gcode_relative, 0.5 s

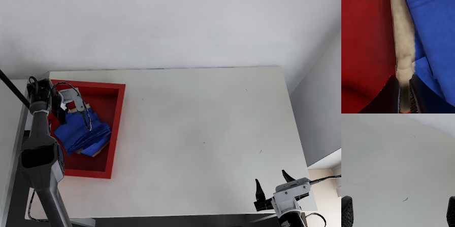R 187 -276 188, 87 11 -48, 25 -93 26, 77. L 477 417 44, 13 4 -99, -92 -36 -14, 12. Camera 12 17 1035, 42 0 -91, 0 -100 0

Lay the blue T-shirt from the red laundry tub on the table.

T1 G91 G1 X18.7 Y18.1 Z21.7 A-4.4 B3.7 C10.3 S67.1
T2 G91 G1 X10.6 Y-6.8 Z45.8 A3.1 B-5.2 C-2.8 S0.0
